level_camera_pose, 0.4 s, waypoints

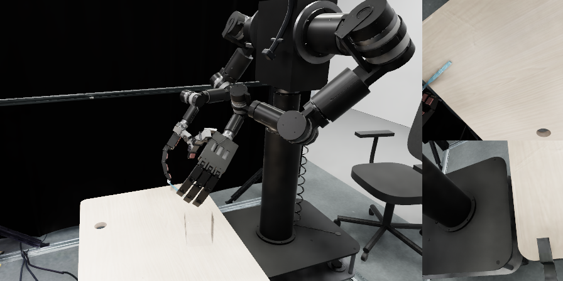R -111 633 1490, 9 28 -96, -15 95 26, 117, tips -38 84 167, 68 210 227, 64 238 202, 64 257 169. L -72 539 1175, -100 7 -3, -8 -93 37, 117, tips -33 -91 165, 54 -217 211, 49 -244 186, 47 -262 154. Camera 804, 0 34 94, 100 0 0
R472658623509528404485595526117t500500500i500500500m500500500r500500500 L482635544400507497492407537117t500500500i500500500m500500500r500500500

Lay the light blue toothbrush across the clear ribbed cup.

R469658625501528404489596527109t501501499i478493495m477493495r477492496 L483635541401508508496409542117i500499501
